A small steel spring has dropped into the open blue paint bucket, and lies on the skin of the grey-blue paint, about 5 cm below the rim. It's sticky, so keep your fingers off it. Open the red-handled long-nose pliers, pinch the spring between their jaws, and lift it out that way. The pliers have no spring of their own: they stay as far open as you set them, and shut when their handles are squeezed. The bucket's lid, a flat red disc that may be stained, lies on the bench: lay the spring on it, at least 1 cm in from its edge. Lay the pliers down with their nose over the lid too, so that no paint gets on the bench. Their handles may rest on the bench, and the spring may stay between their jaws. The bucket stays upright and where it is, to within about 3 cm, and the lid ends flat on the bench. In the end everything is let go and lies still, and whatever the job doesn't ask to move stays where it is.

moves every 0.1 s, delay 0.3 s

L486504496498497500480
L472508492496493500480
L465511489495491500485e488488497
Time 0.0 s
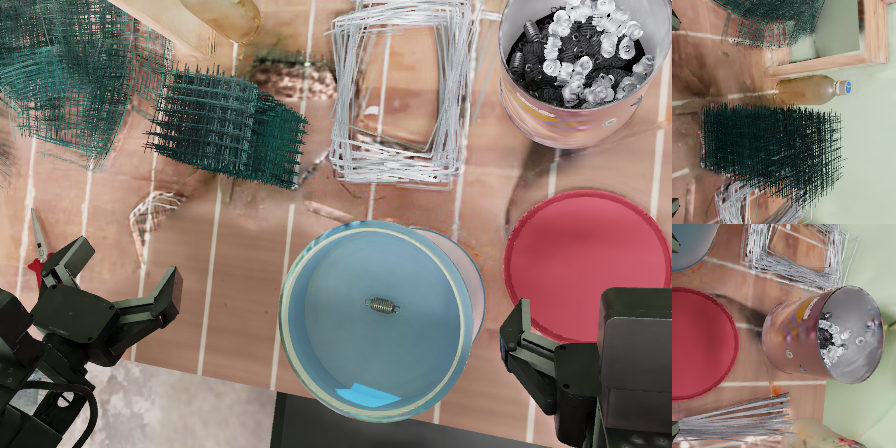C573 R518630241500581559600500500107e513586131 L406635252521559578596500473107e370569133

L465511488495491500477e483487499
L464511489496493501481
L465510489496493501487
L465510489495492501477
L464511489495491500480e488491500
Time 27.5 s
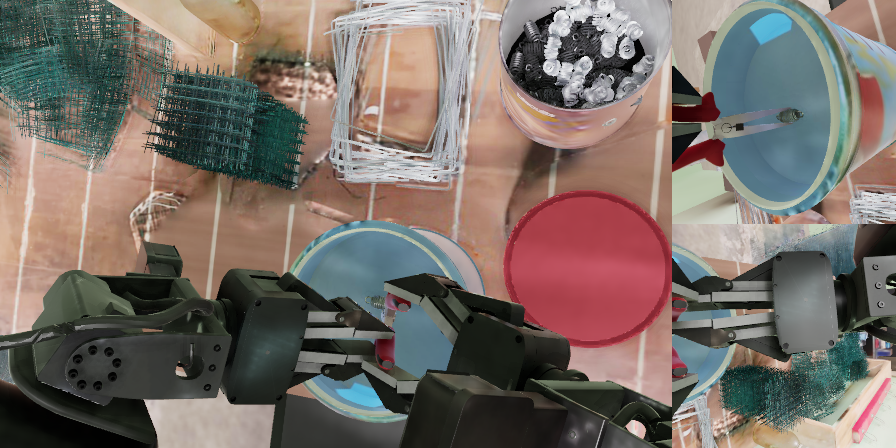C573 R477609235420554524528500596054e582525193 L475615231565575489531487594015e369592209

hold
L500500500500500499514
L500500500500500499509
L500500500500500500506
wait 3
L496495501
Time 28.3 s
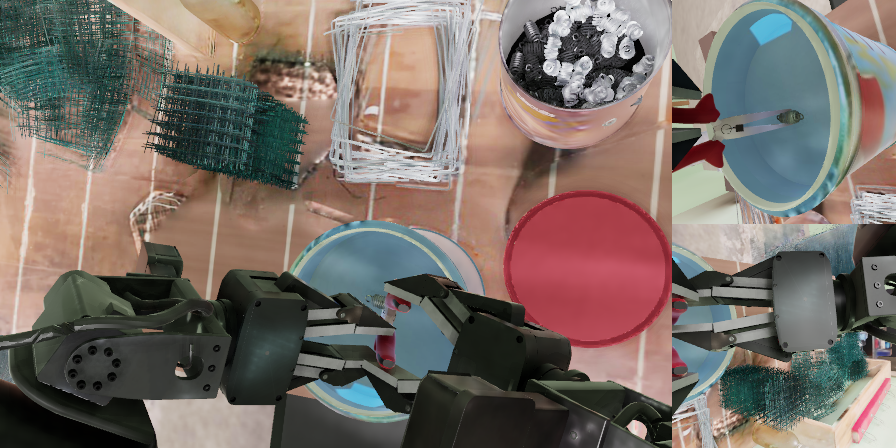C573 R478609235420554524528500596053e582525193 L475616231565575489531487594022e369591209

L491490501
L485484503
L483481504
L482484505
L483489505
L485492504
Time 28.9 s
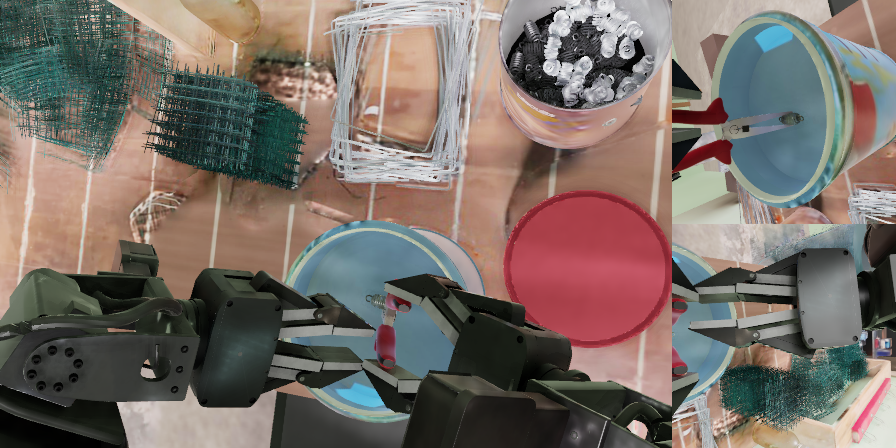C573 R478609235420554524528500596053e582525193 L470610231565575488532487594022e366590209

L488494503
L491495502
L492496501
L493497501
L494498501
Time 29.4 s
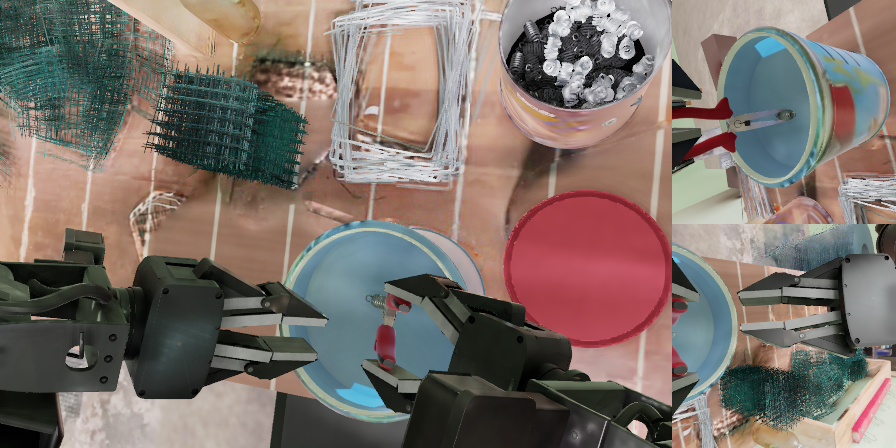C573 R478609235420554524528500596053e582525193 L463606233565575489531487594022e360587209

L494497501
L493497501e492494502
L495498501e493494503
L498499502
hold
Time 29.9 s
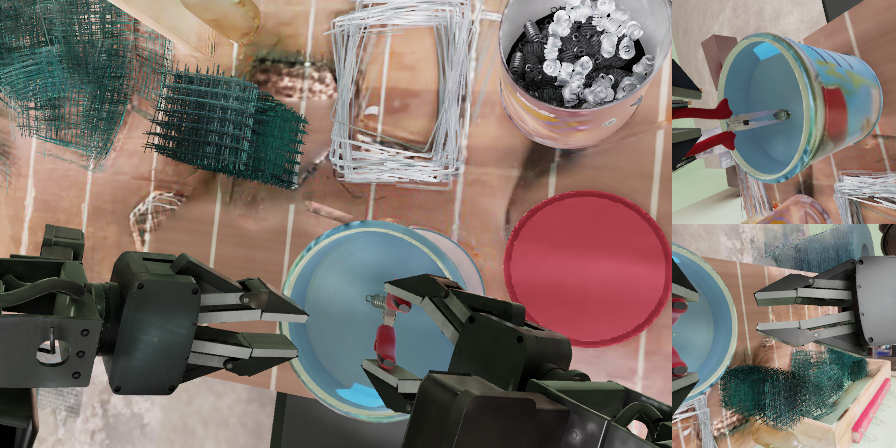C573 R478609235420554524528500596053e582525192 L460604233565575488532487594022e358586209

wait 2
R502486499503497500490
R505471498507494499490
R503458500513492500490
R502454502516490501504
R501460503516490500500
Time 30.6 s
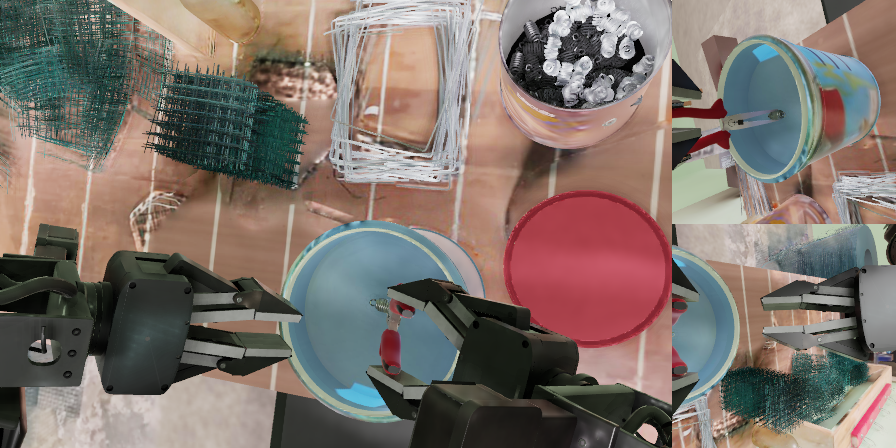C573 R479605233420555522523496597053e582527184 L460604234565575489532487594022e356585209

R501467504517490499490
R503476502517490497490
R506483501517491496504
R509492500516493493500
R512499500516496491490
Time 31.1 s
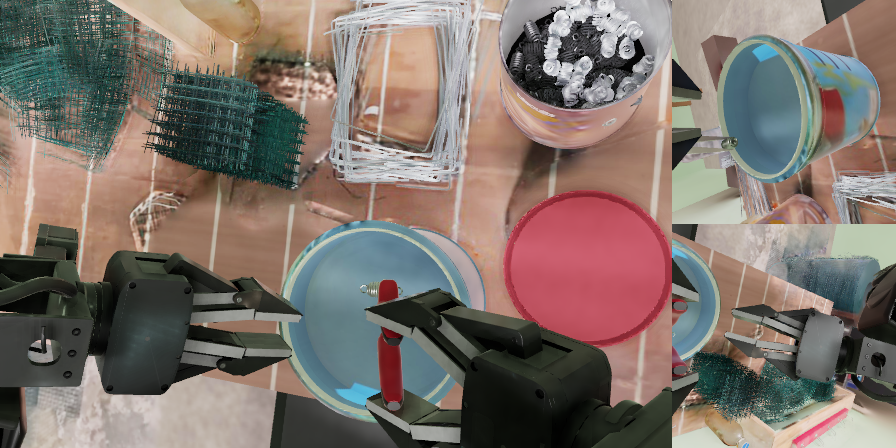C573 R481589233418553520502468595053e582537159 L460604234565575489532487594022e356585209

R506499499509498495490
R505501499506499496504
R509505500509499493500
R510506499509499492490
R505503499505499496490
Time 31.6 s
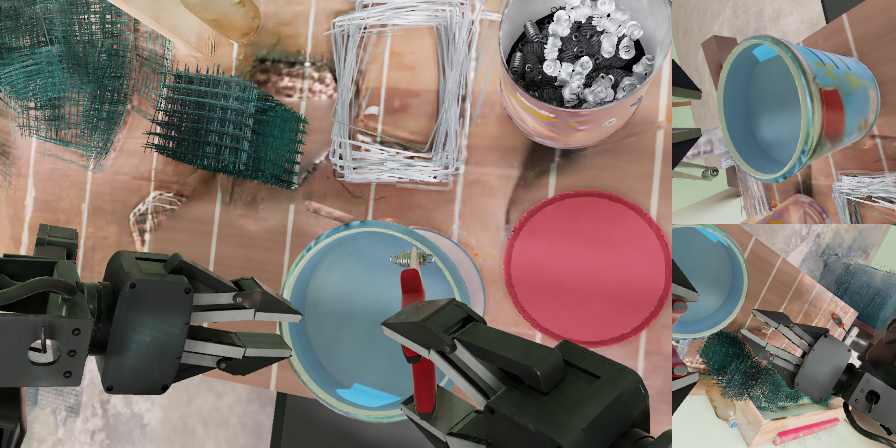C573 R486588233424559526489449585053e579540150 L460604234565575489532487594022e356585209

R505503499505500496504
R509506500508500493500
R509507499508500493490
R506505499506500495490
R506505499506500495504
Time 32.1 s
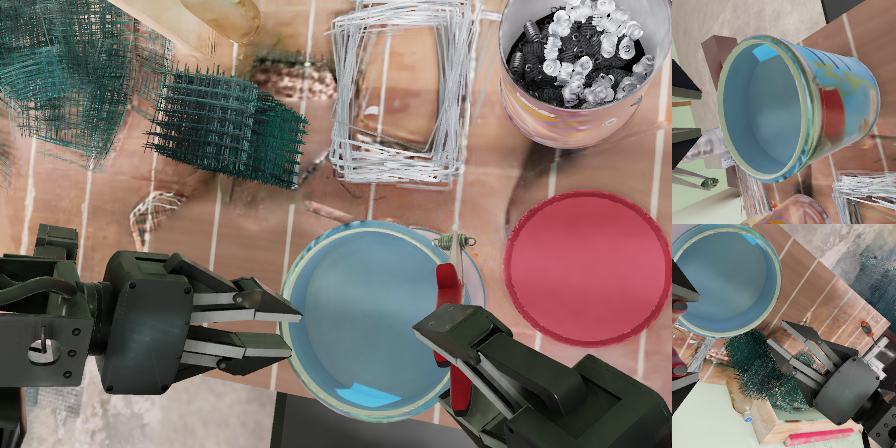C573 R492592233432565534481440578053e576541144 L460604234565575489532487594022e356585209

R507507499507500494500
R508508499508500493490
R507506499507499494490
R506507498506499495504
R507509499506499494500e493503490
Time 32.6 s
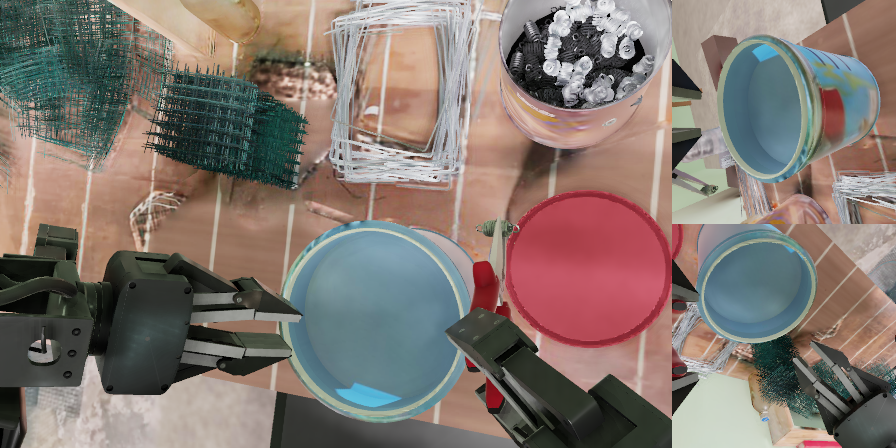C573 R497597233441569542473434570053e573541138 L460604234565575489532487594022e356585209

R507510498505499494490e493504490
R506510499506499494490
R503506499504499496504
R502507497503499497500
R504510498504498495490
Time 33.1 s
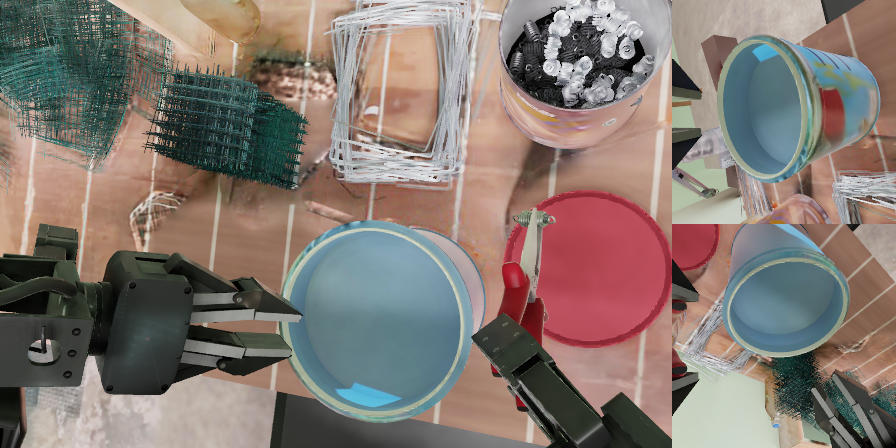C573 R501602232449571549463431562053e571542134 L460604234565575489532487594022e356585209

R504512497504498494490
R504512497505498494504
R503511497504498496500
R503511497503498496490
R503512497503498495490e497505497
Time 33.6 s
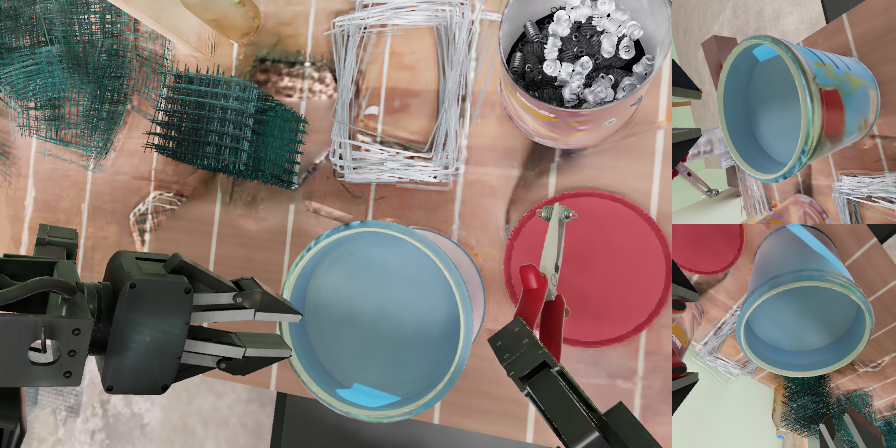C573 R503608231455572553454431556053e569542132 L460604234565575489532487594022e356585209

R502513497503498495504e497505498
R502512498503498495500
R502512499503497495490
R501508499503497496490
R501509499503498496504
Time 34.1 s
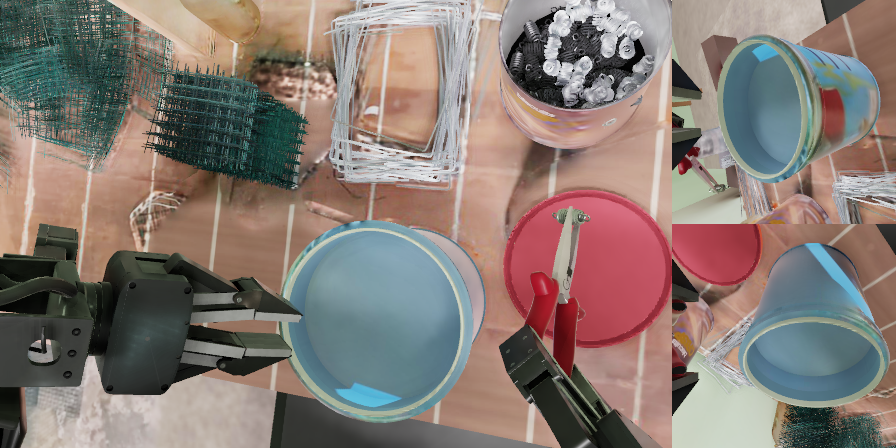C573 R506615230461574555445433550053e568542131 L460604234565575489532487594022e356585209

R502511498503498495500
R502512498503497495490
R501512498503497495490
R502512498503497495504
R501510499502498496500
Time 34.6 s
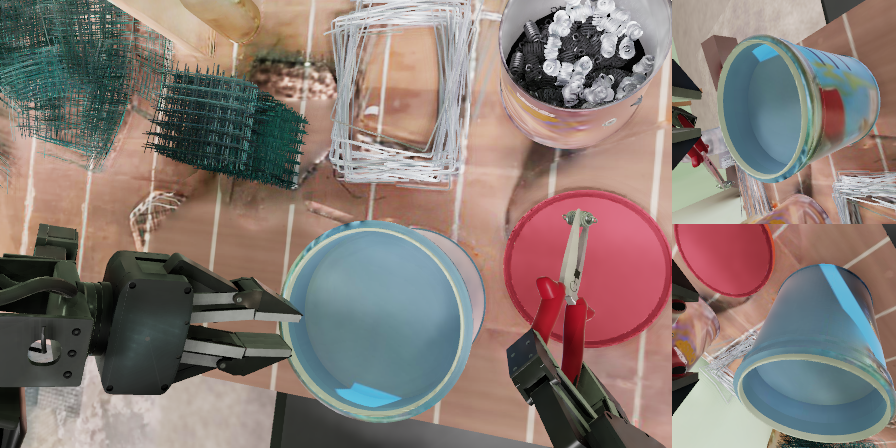C573 R507621229465575557437437544053e568544132 L460604234565575489532487594022e356585209

R502510499503498496490
R502511499503497495490
R502513498503497495504
R502513499503497495500
R502513498503497495490
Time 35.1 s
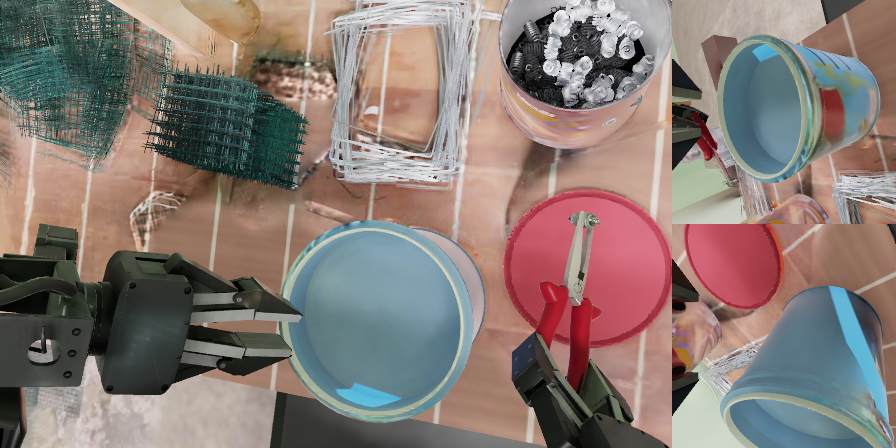C573 R509628227470575559429442539053e568545132 L460604234565575489532487594022e356585209

R501509499503498496490
R501509499502498496504
R502511499503497495500
R503512499503497494490
R502512499503498494490
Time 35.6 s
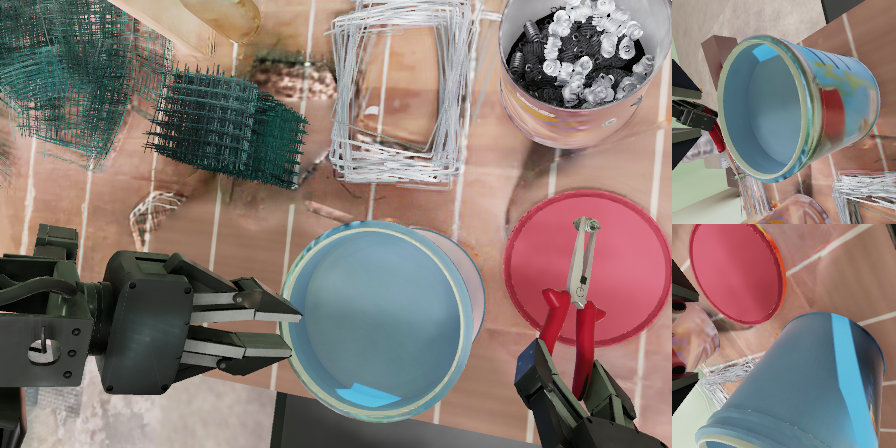C573 R510634226474575561421447532053e567548132 L460604234565575489532487594022e356585209

R503512499503498494504
R501508499502498497500
R502508500503498496490
R503510500504497494490
R503512498503497494504
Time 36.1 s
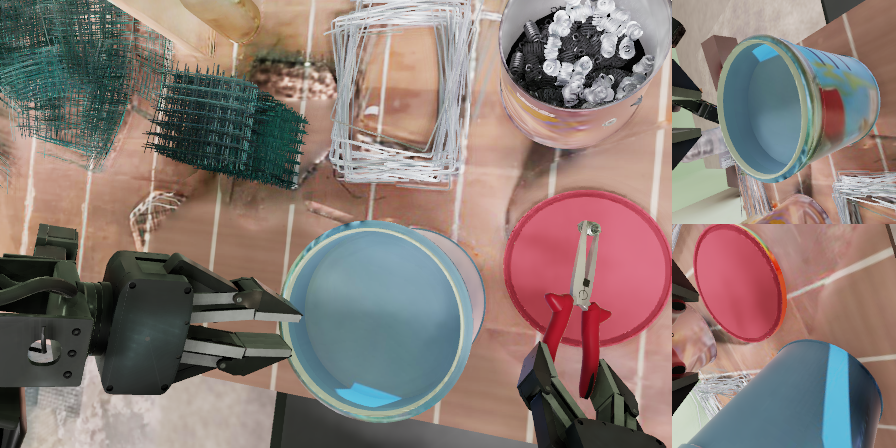C573 R512641225480575562415455526053e565552131 L460604234565575489532487594022e356585209

R503511499503497494500
R502509500503497495490
R502509500503497495490
R503511499503497493504
R504512499504497492500
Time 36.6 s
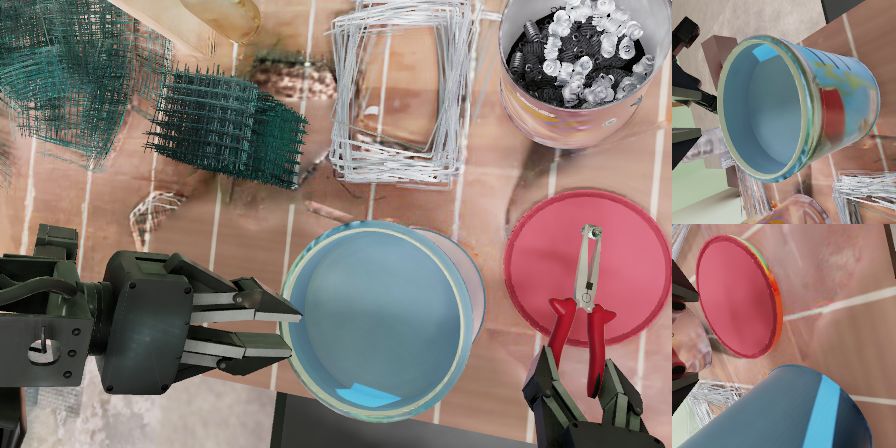C573 R514647224485574565408465519053e562555131 L460604234565575489532487594022e356585209

R504512499504497493490
R502507500502498496490
R502507500502498496504
R503509500503497494500
R503511499503497494490
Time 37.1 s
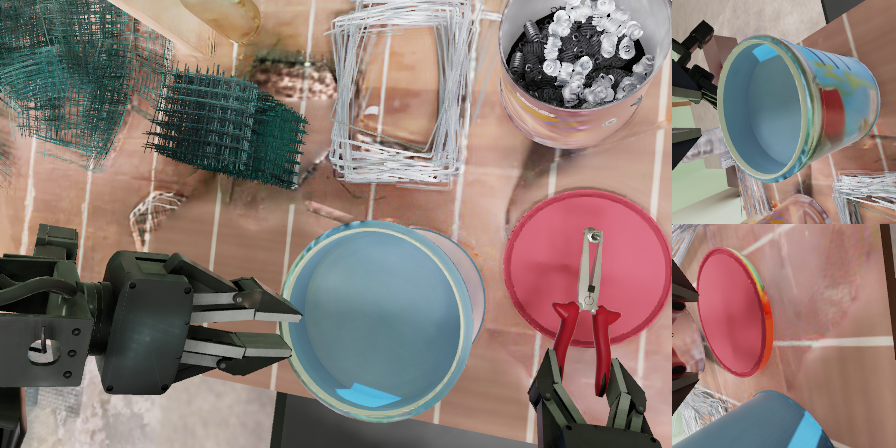C573 R516653222490573568404476513053e560558130 L460604234565575489531487594022e356585209

R503509500503498494490
R502508500502498495504
R501506500502498497500
R502505501502499497490
R501505501502499497490
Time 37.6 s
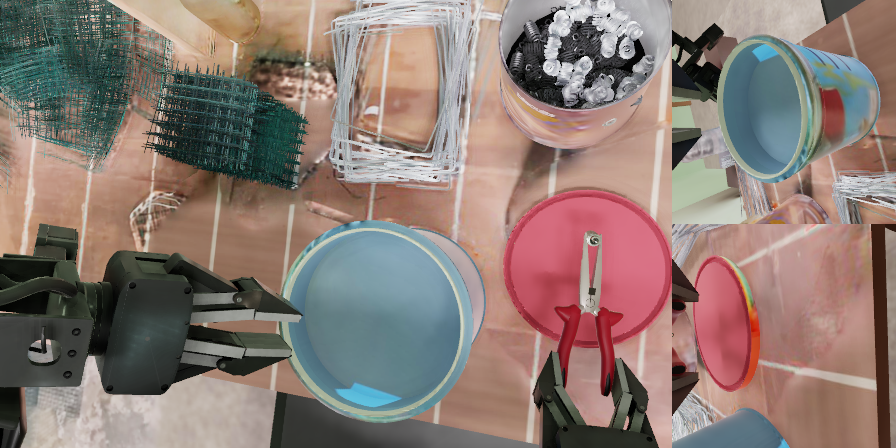C573 R518658221495571570401486507053e557561130 L460604234565575489531487594022e356585209

R501505501502499498504
R501505501501499498500
R501504501501499498490
R501503502501499498490
R501503502501499498504
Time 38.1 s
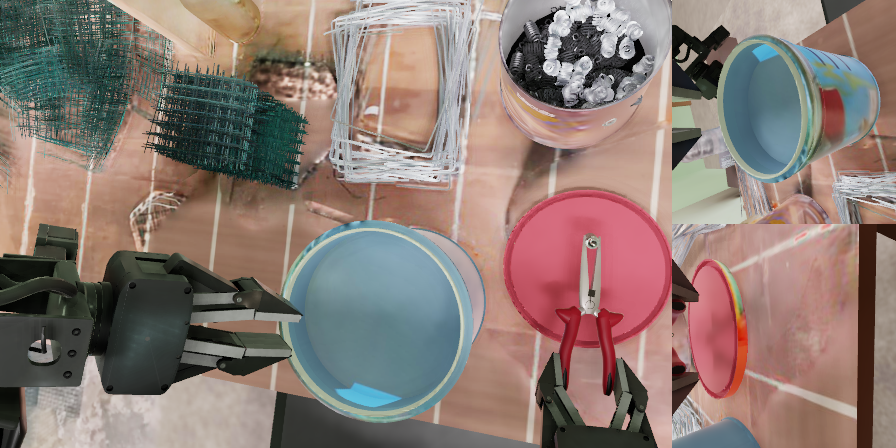C573 R519661221497569572400492504053e556563130 L460604234565575489531487594022e356585209

R501503502
R501503501502499498490
R500503501
R500503500501499499504
R501502502501499498500
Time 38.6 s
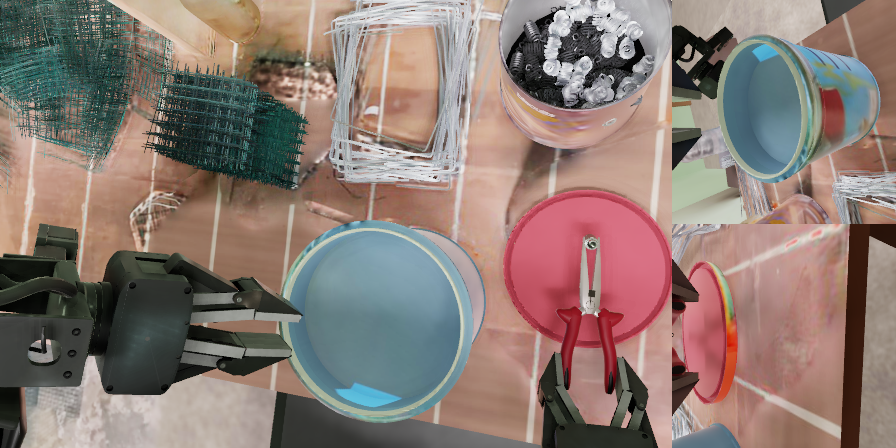C573 R520664221499568573400496502053e555565130 L460604234565575489531487594022e356585209

R501503502501499498490
R501503501
R501503501501500499504
R500502502502499499500
R499500502501500499490
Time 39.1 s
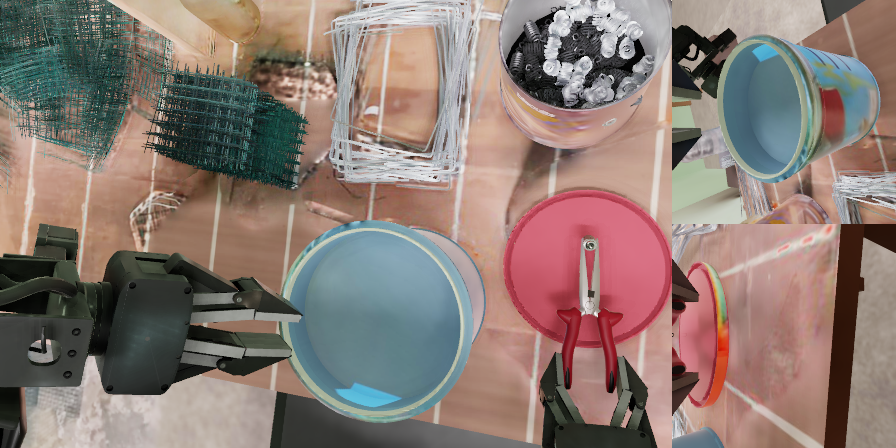C573 R520666220500568573400499501053e553566130 L460604234565575489531487594022e356585209

R500499502
R499498502501500500504
R499498502
R499498502501500501490
R500499501
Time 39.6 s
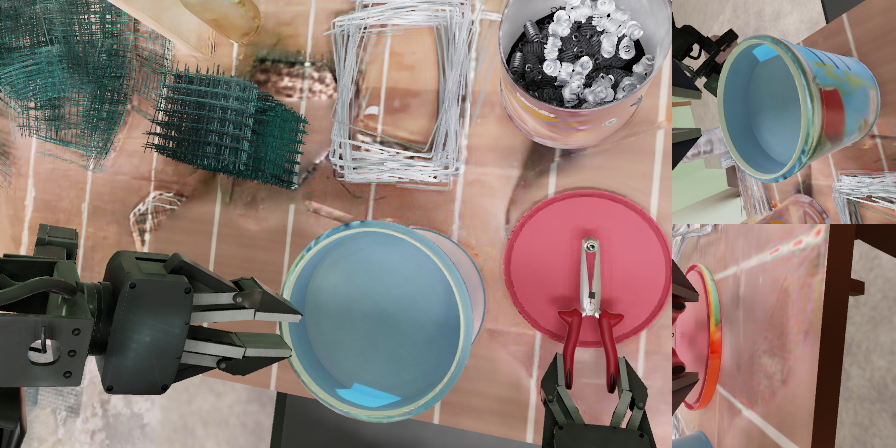C573 R520667220501567574400501501053e553567130 L460604234565575489531487594022e356585209

R500499501500500500504
hold
R500499501500500500490
hold
R501500501500500500504
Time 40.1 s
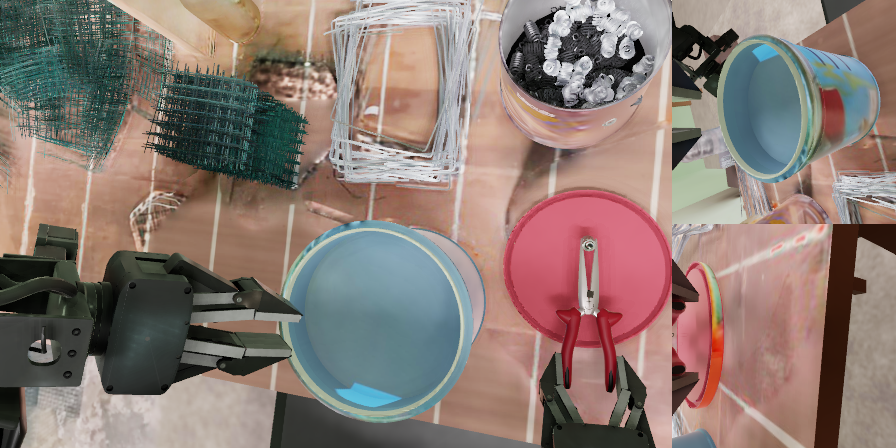C573 R520667221500567574400500500053e553567130 L460604234565575489531487594022e356585209

R501502501
R501504500500500500490
R500505499
R499505499500500500504
R499505499
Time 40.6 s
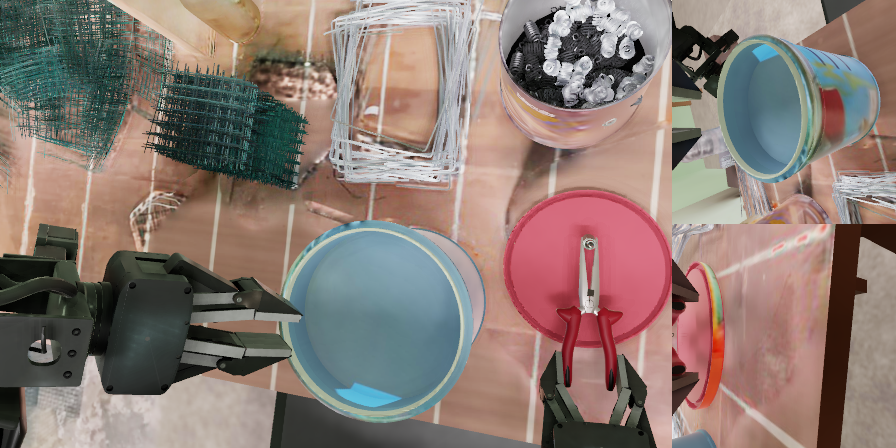C573 R521667221500567574400500501053e552567130 L460604234565575489531487594022e356585209

R499505500500500500490
R499505500
R499504499500499501504
R499504499
R499505499500500500490
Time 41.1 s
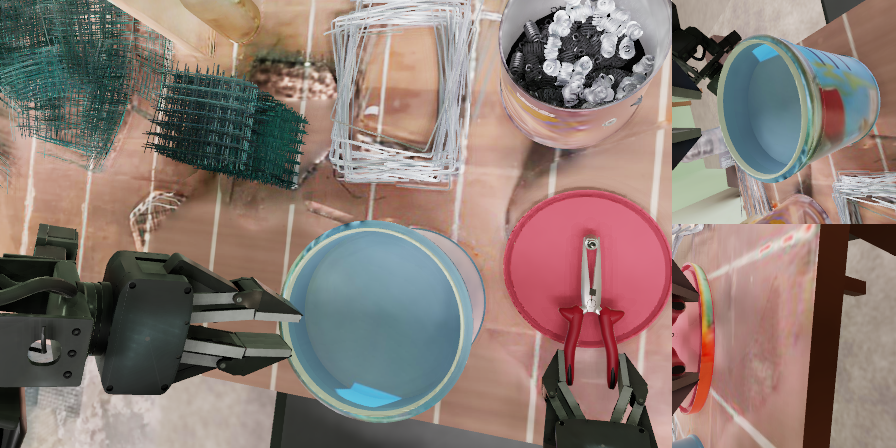C573 R521669221501567574400500501053e551569130 L460604234565575489531487594022e356585209

R499505499
R498505499500500500504
R499504499
R498502499499500500514
R499502498499500500511
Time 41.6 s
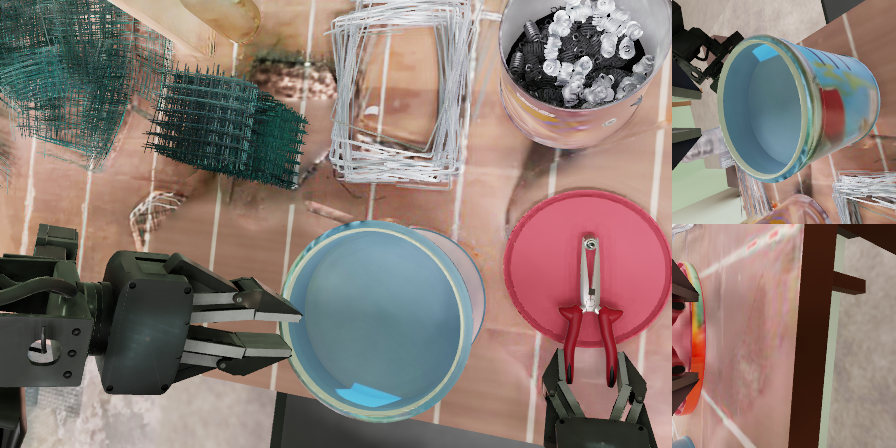C573 R521671221500566575400500500053e550570131 L460604234565575489531487594022e356585209

R499501499500500501508
R499501498
R499502498
R499502498
R499501498
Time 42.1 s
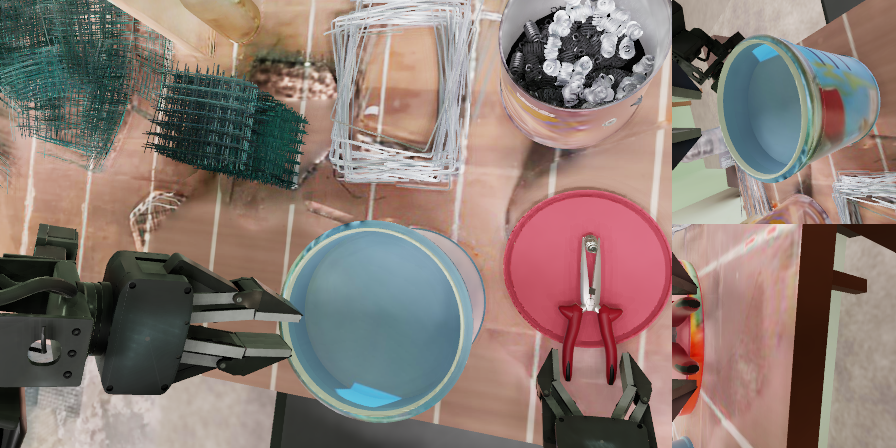C573 R521671221500566575400500500063e550570131 L460604234565575489531487594022e356585209

hold
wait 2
R500491495
R500482491
R502485491500500499482
R502492493500500499482
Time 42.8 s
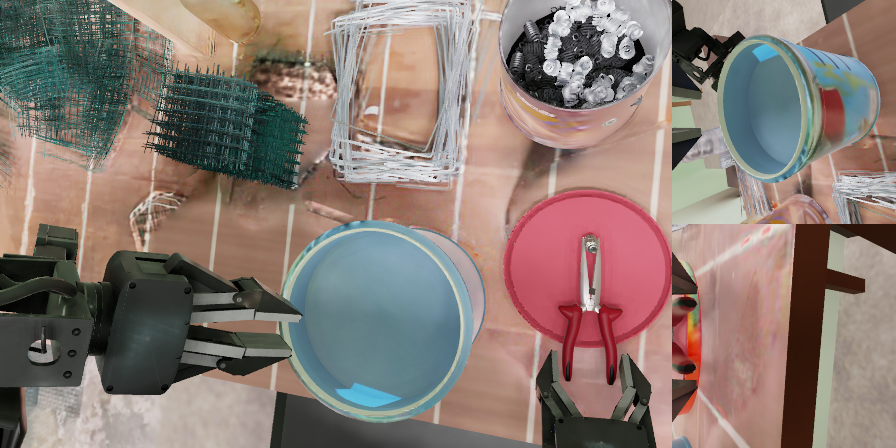C573 R520671220500567574400499500063e551569130 L460604234565575489531487594022e356585209

R502496494500500500488
R502497497
R502498497500500500476
R502497497500500499476
R502500499500500499463
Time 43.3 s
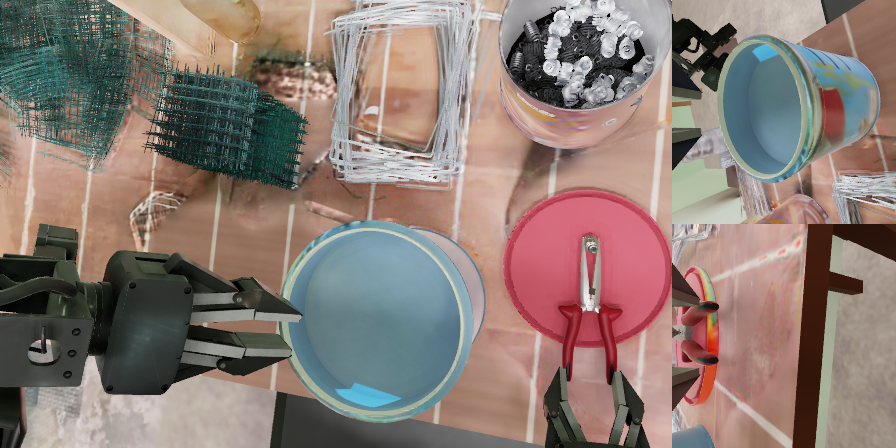C573 R520666216500567574400499500046e553565128 L460604234565575489531487594022e356585209

R501502502501500500475
R501504503501500500488
R501504503
R500504504
R500503504
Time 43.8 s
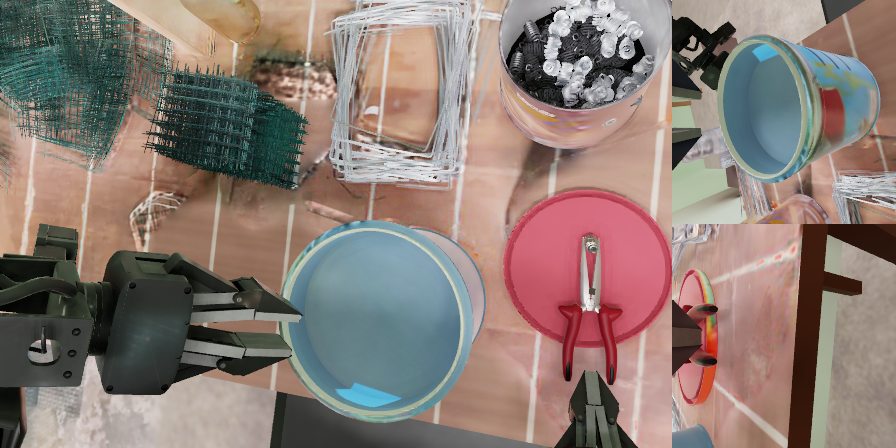C573 R521667215500567574400500501000e553565128 L460604234565575489531487594022e356585209

R500504503
R500504503
R500504503
R500504503
R500503503
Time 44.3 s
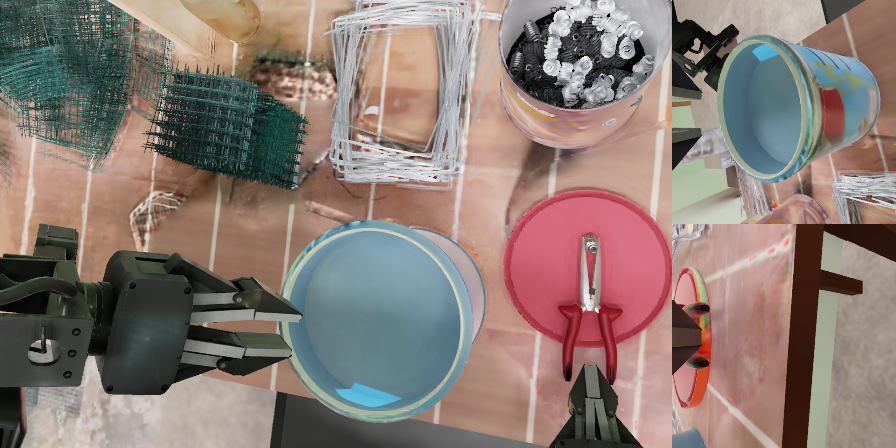C573 R521669217500567574400500501000e552566129 L460604234565575489531487594022e356585209

R500502502500500500529
R501501502500500500529
R501501501500500500522
R500500501500500500506
hold
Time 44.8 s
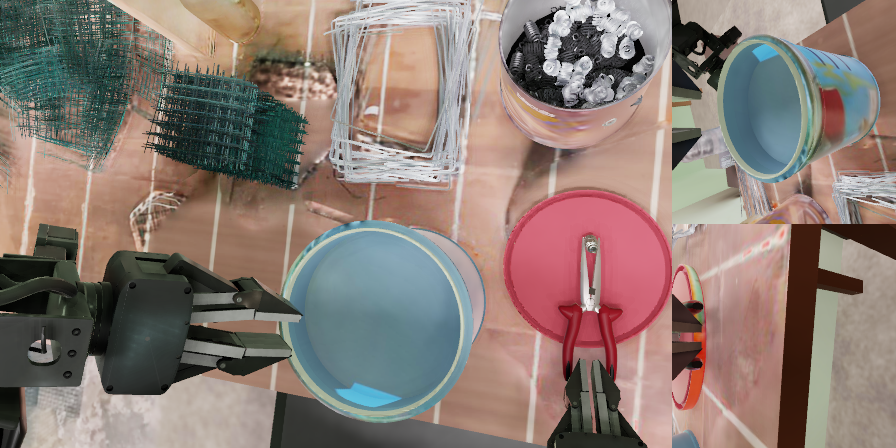C573 R521670218500567574400500501024e551568129 L460604234565575489531487594022e356585209

hold
R500498499500500500496
R500496497500500500495
R501484493
R502472491
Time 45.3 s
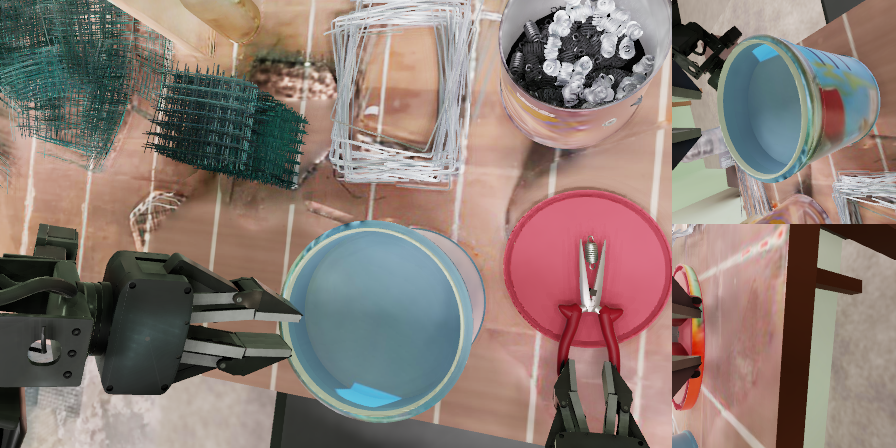C573 R521670218500567574400499501028e552566129 L460604234565575489531487594022e356585209

R501460492500499499521
R500453494500499500521
R500470498500499500514
R500491498
hold
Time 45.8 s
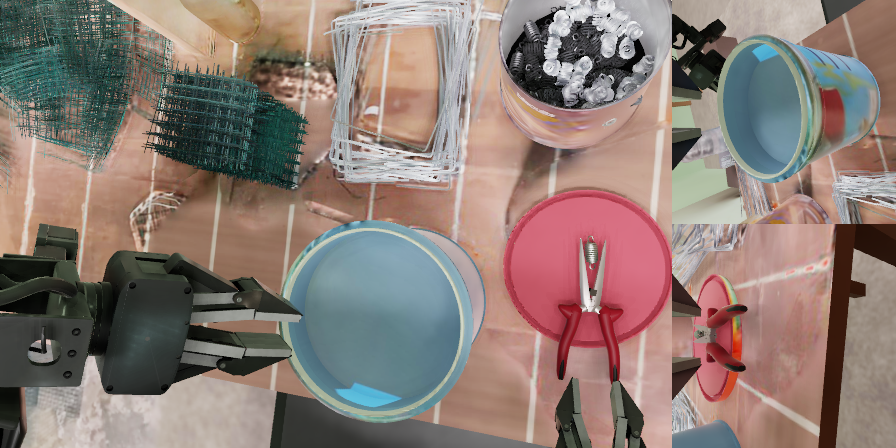C573 R521654215500567575400500501042e557558127 L460604234565575489531487594022e356585209

hold
hold
hold
hold
hold
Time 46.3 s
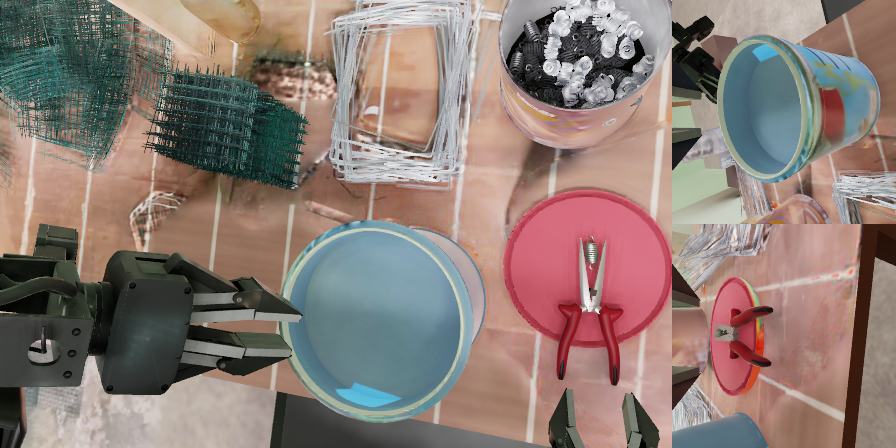C573 R521652214500567574400500500045e561554128 L460604234565575489531487594022e356585209

hold
hold
hold
hold
hold
